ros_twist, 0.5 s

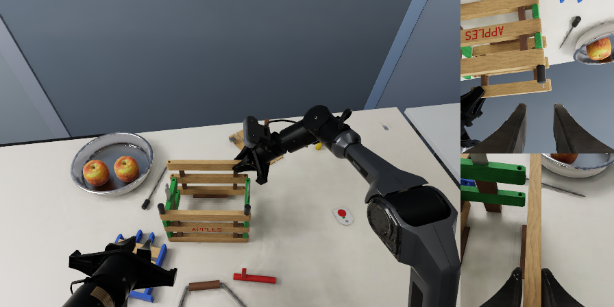R 465 -57 150, 8 74 -67, 99 -10 1, 12. L 236 145 232, 77 -14 -62, 25 96 9, 23. Camera 0 7 746, 65 -7 -76, -10 -99 0

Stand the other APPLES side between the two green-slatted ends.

right_twist: {linear: {x: -0.001, y: -0.001, z: 0.000}, angular: {x: 0.00, y: 0.00, z: 0.00}}
right_gripper: {position: 0.000}
left_twist: {linear: {x: 0.000, y: 0.000, z: 0.000}, angular: {x: 0.00, y: 0.00, z: 0.00}}
left_gripper: {position: 0.023}
